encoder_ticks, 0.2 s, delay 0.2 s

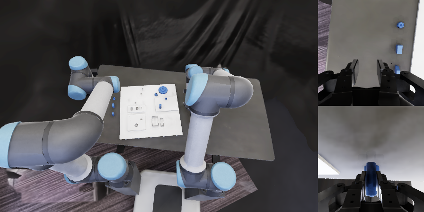R joints -180 -57 98 -77 -98 -6, 387 -151 44, -80 -14 -58, 17 -99 0, 14. L joints -171 -91 123 -122 -90 -1, 399 447 143, 0 0 -100, 17 -99 0, 28. Camera -151 37 1080, 48 3 -87, 8 -100 1
2,1402,3167,1167,932,1982,14,104,1012,3451,655,1024,2039,28

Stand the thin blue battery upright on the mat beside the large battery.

0,1416,3170,1152,930,1981,0,104,1012,3451,655,1024,2039,28
